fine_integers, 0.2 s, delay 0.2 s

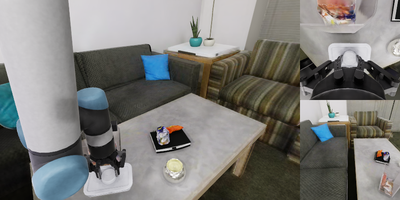R 469 24 103, 0 0 -100, 77 -64 0, 46. Camera 309 -323 569, 65 59 -47, 66 -75 -2
46876,2423,10323,28388,13405,-47,4647

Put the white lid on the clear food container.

47325,3041,21254,28337,13381,-20,3515
